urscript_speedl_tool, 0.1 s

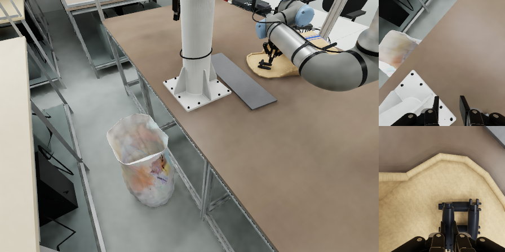R 455 573 998, 0 100 0, -92 0 39, 12. L -72 367 1058, -21 96 -20, 24 25 94, 33. Camera 634, -1 75 66, 100 2 0

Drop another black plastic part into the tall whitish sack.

speedl(in_tool([-0.001, 0.000, -0.062, 0.00, 0.00, 0.00]), a=5) # right
rq_move(255) # right
speedl(in_tool([0.000, 0.000, 0.000, 0.00, 0.00, 0.00]), a=5) # left
rq_move(160) # left
